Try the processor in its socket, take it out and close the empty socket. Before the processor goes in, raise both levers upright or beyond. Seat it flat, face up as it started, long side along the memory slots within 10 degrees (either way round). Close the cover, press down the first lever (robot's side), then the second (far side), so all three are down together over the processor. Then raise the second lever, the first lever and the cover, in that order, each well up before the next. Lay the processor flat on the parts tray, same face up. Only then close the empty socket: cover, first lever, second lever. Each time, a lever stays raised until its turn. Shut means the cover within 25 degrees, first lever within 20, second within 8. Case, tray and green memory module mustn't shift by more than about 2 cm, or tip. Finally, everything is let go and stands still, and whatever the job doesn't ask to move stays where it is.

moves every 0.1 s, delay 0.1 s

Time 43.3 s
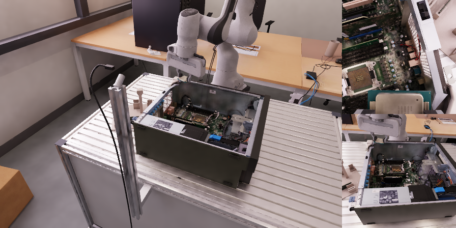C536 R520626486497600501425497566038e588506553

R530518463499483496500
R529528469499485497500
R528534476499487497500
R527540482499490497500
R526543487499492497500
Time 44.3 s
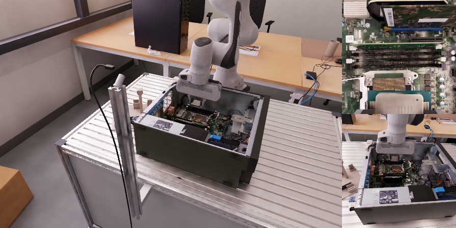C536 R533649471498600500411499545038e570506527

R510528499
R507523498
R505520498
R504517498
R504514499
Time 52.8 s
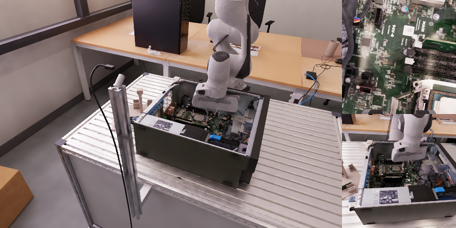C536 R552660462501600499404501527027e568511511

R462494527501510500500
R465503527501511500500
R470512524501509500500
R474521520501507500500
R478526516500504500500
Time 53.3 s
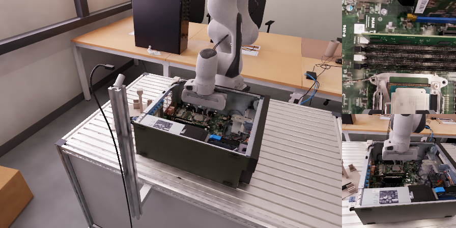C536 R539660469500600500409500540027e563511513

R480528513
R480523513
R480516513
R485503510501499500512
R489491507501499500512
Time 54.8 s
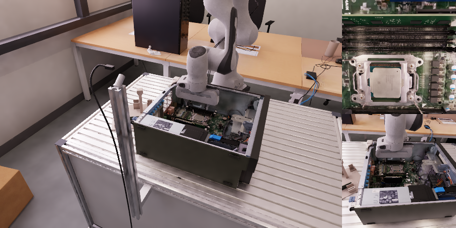C536 R534656475507599512410502543078e565509520

R502492512
R502492512
R501492509
R501493506
R501494503
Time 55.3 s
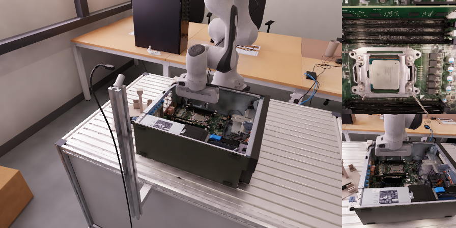C536 R535655478509599513410502543078e566508522

R501497501
hold
hold
R500502499
R499502499
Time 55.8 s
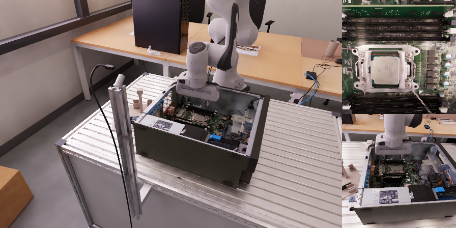C536 R535653479509599513410502543078e568507524

R499502499
R499502499
R499502499
R499502499
R499502499
R496505500499500503500
R492508501499500506500
R488511502498499510500
R487513504497500512500
R493512508497501508500
R500510512498501504500
R504507513498501502500
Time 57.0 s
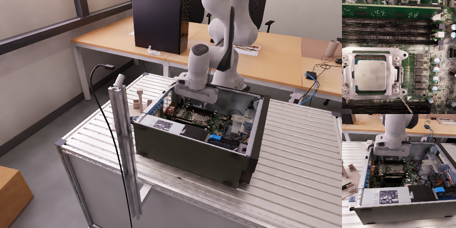C536 R532656480499599513409494541078e565508522

R506505513498501502500
R505503509497501502500
R503502505497501502500
R510499498496501499500
R518497492495501497500
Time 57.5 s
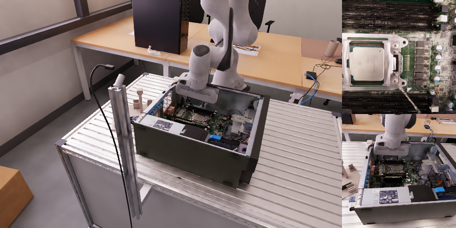C536 R533658484499599513409494541078e564508522

R526496488495501496500
R530495486495500496500
R527496488497499497485
R524497490499499499485
R519501494500499500483
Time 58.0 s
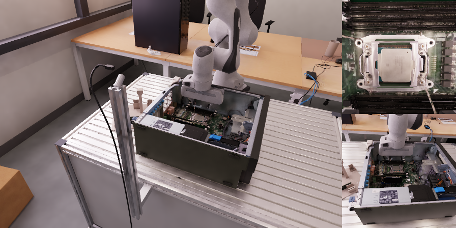C536 R541658480506599510410501543061e566508520

R516504496501500501493
R513508497501501501478
R512512496500501501493
R511514496500500501480
R510515494499500501495
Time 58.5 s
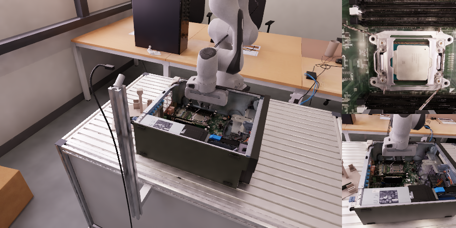C536 R545660479507599512409501542027e566509518

R509515493499500502494
R507514492499501502507
R504512492
R502511493
R501511494
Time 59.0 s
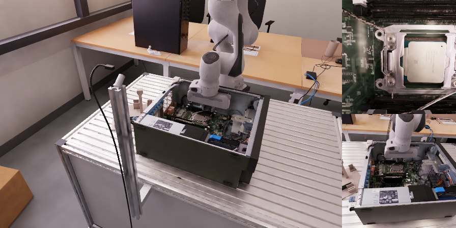C536 R548664478507599512409501542020e563511513

R500510495
R501510495
R501510494
R500508494
R500506494
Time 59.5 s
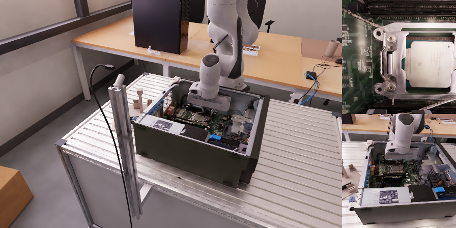C536 R549667478507599512409501542020e562513510

R500504495
R500502495
R500502495
R500501496
R500501498
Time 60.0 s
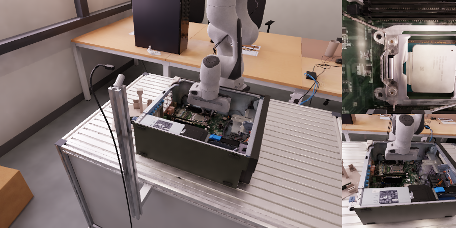C536 R549668477506599512409500543020e561514508

hold
hold
hold
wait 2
R501493493498499501500
R502487486496499502500
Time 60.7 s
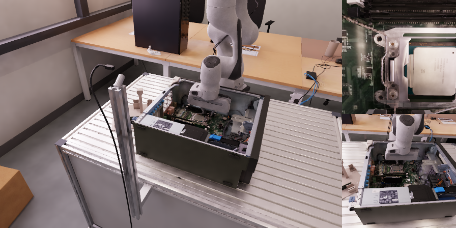C536 R549668477505599511410500543020e561514508

R505480478494500503511
R508474474493500504511
R511470471492500504514
R512469470492500504507
R506475471495500502505
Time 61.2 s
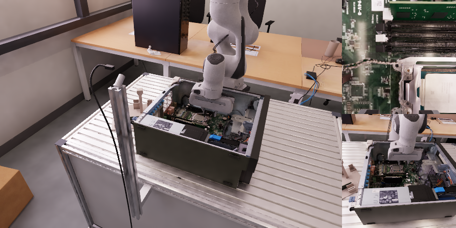C536 R550663468501600504409500542034e564512510

R499482473497501501500
R493489475
R490494476
R493497483
R497499491
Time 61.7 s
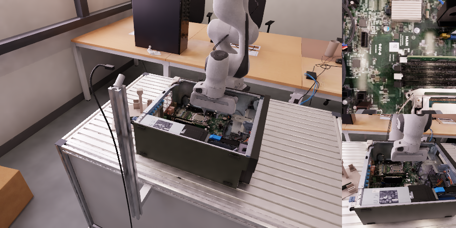C536 R548658457499600498409500542037e567511512

R491500502503501498500
R484499510503501498500
R475497514
R469496517
R467498517
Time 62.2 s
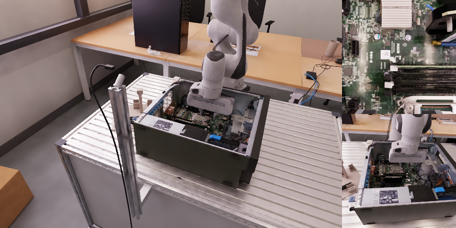C536 R544658457499600498410500543037e565511511

R466499517
R468504516502499499490
R470508515502499499490
R474514512
R477518509501498499507
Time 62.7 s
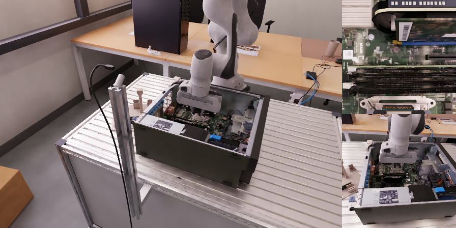C536 R532659463499600499410499544023e561512512

R483515506
R487516504
R489515504
R491512503
R491511503
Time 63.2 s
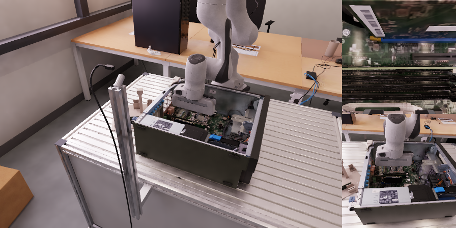C536 R528664465499600500410499544026e556515508

R492510502
R492509502
R493507502
R494507503
R495506503
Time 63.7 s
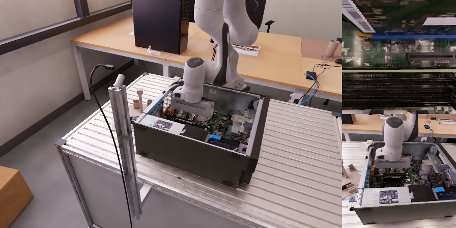C536 R527668466500600500410499544026e553518505

R495506503
R496505503
R496503502
R496501501
R496500500
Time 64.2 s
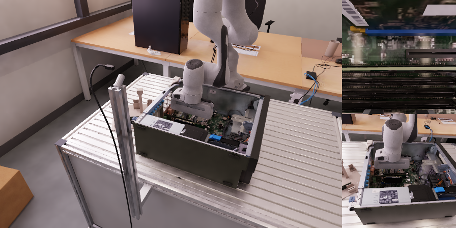C536 R526670466500600500410500544026e551519504

R496499500
R496499501
R497499501
R499499501
hold
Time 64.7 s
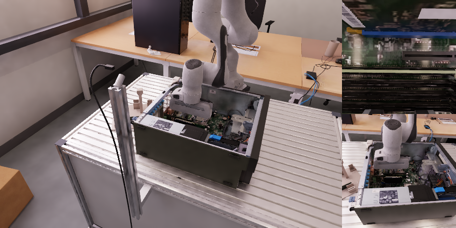C536 R525670466499600500409499542026e551519504

hold
R502500499
R502500499
hold
hold
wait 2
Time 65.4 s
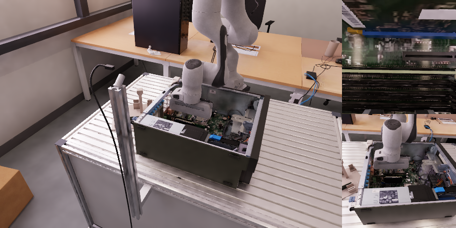C536 R525670466500600500409500542026e551519504

hold
R504495500504501496515
R508490499507501493515
R512490498511501489523
R512489497513501488513
R509490497510500491509
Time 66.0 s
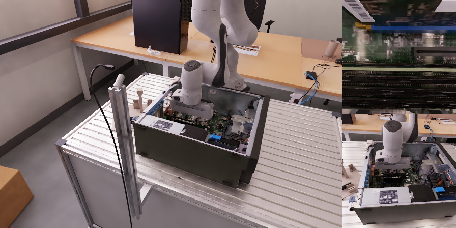C536 R528670466507600506410504543050e550519505

R509492498509500492511
R509495500508500492511
R508496501508500493508
R506499500506499495500
R504501500504499496500
